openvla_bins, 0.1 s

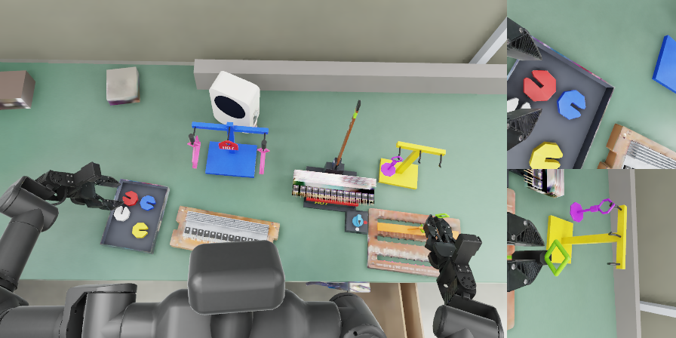R 527 149 1131, 10 -61 78, 99 11 -4, 17. L -436 82 1267, 53 16 83, 30 88 -36, 60. Camera 1278, 1 -38 -92

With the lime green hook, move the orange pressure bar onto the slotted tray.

130 128 129 128 128 128 0 128 128 128 128 128 128 145
